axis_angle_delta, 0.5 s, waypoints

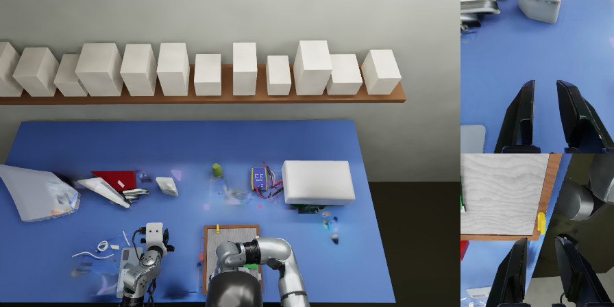R 106 66 80, -19 18 -97, -97 -21 15, 26. L 275 259 82, 75 3 -66, 3 -100 0, 20. Camera 49 15 1095, 46 2 -89, 4 -100 -1

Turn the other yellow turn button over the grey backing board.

right position: -1.0 0.3 -4.1; rotation: -0.23 -0.30 0.92 0.7; gripper: 2.5
left position: 0.0 0.0 0.0; gripper: 2.0
